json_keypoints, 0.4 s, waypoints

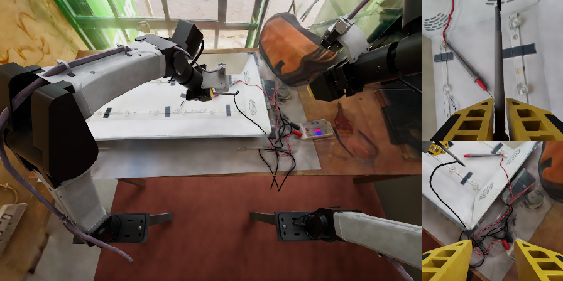R 321 -251 254, 40 33 -86, 61 -79 -2, 41. L 415 3 100, 19 -51 -84, -97 5 -25, 10. Camera 52 4 561, 38 0 -93, -1 -100 0
{"right": {"points": [272.8, -290.2, 356.3, 302.2, -226.7, 254.1, 339.5, -275.2, 253.0]}, "left": {"points": [392.1, 63.7, 201.1, 400.1, 3.5, 96.5, 429.0, 2.0, 103.9]}}

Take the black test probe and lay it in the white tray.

{"right": {"points": [274.0, -295.4, 352.5, 304.9, -234.5, 249.2, 340.8, -284.8, 248.7]}, "left": {"points": [419.8, 95.6, 157.8, 412.0, 36.5, 53.2, 432.0, 37.7, 53.0]}}
